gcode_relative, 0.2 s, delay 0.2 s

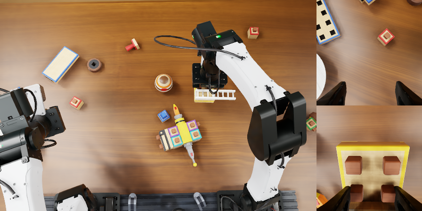R 363 -127 90, -2 -2 -100, -6 -100 2, 45. L 232 327 194, 48 13 -87, 28 -96 1, 51. Camera 33 30 903, 31 0 -95, -2 -100 0

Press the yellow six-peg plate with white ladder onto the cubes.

T1 G91 G1 X-4.7 Y2.4 Z1.4 A0.0 B0.3 C3.7 S34.9
T2 G91 G1 X0.0 Y0.0 Z0.0 A0.0 B0.0 C0.0 S52.3
